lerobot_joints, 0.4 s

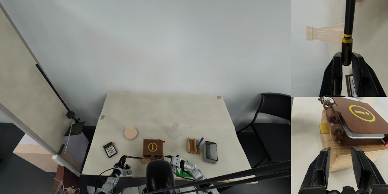R joints -1 -57 11 -31 25 8 41, 227 -70 100, 40 85 -34, 91 -31 29, 28. L joints 39 70 5 -34 22 3 18, 246 205 87, 90 -30 -30, -33 -4 -94, 13. Camera -116 59 1077, 68 0 -73, -1 -100 -1
{"right_j1.pos": -0.8, "right_j2.pos": -56.5, "right_j3.pos": 10.6, "right_j4.pos": -31.1, "right_j5.pos": 24.9, "right_j6.pos": 7.7, "right_j7.pos": 41.1, "right_grip.pos": 34, "left_j1.pos": 39.4, "left_j2.pos": 70.3, "left_j3.pos": 5.0, "left_j4.pos": -34.4, "left_j5.pos": 22.4, "left_j6.pos": 2.9, "left_j7.pos": 18.0, "left_grip.pos": 16}

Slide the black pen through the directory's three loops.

{"right_j1.pos": -0.2, "right_j2.pos": -56.8, "right_j3.pos": 10.5, "right_j4.pos": -31.2, "right_j5.pos": 25.0, "right_j6.pos": 7.5, "right_j7.pos": 41.5, "right_grip.pos": 33, "left_j1.pos": 40.2, "left_j2.pos": 66.6, "left_j3.pos": -0.4, "left_j4.pos": -44.1, "left_j5.pos": 30.9, "left_j6.pos": 18.0, "left_j7.pos": 17.5, "left_grip.pos": 0}
